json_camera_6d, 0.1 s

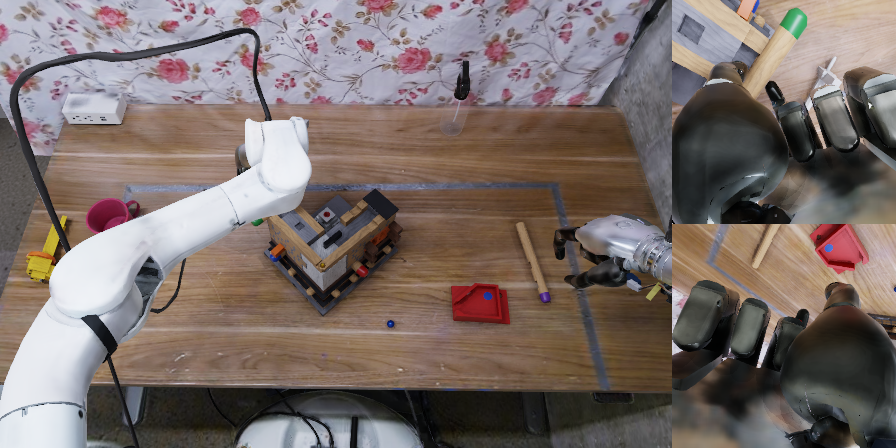R 379 71 843, -26 49 83, 9 87 -49, 30, tips 1 -151 239, 2 -190 240, 9 -150 145, 31 -152 139, 49 -153 126. L -110 -43 1011, 11 77 63, -62 -44 65, 26, tips -33 153 225, -31 189 223, -17 159 128, 3 163 122, 21 171 111. Camera 1041, 0 -49 -87
{"right": {"position": [0.379, 0.071, 0.843], "rotation": [0.963, 0.052, 0.266, 0.087, 0.869, -0.487], "gripper": 0.030, "thumb": [0.001, -0.151, 0.239], "index": [0.002, -0.190, 0.240], "middle": [0.009, -0.150, 0.145], "ring": [0.031, -0.152, 0.139], "little": [0.049, -0.153, 0.126]}, "left": {"position": [-0.110, -0.043, 1.011], "rotation": [-0.779, 0.456, -0.430, -0.618, -0.444, 0.649], "gripper": 0.026, "thumb": [-0.033, 0.153, 0.225], "index": [-0.031, 0.189, 0.223], "middle": [-0.017, 0.159, 0.128], "ring": [0.003, 0.163, 0.122], "little": [0.021, 0.171, 0.111]}}

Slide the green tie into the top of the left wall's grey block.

{"right": {"position": [0.379, 0.072, 0.843], "rotation": [0.963, 0.053, 0.265, 0.087, 0.869, -0.488], "gripper": 0.032, "thumb": [0.001, -0.151, 0.239], "index": [0.002, -0.190, 0.240], "middle": [0.009, -0.150, 0.145], "ring": [0.031, -0.152, 0.139], "little": [0.049, -0.153, 0.126]}, "left": {"position": [-0.111, -0.048, 1.006], "rotation": [-0.779, 0.456, -0.431, -0.618, -0.442, 0.650], "gripper": 0.029, "thumb": [-0.032, 0.154, 0.225], "index": [-0.031, 0.188, 0.223], "middle": [-0.017, 0.159, 0.128], "ring": [0.003, 0.163, 0.122], "little": [0.021, 0.171, 0.111]}}
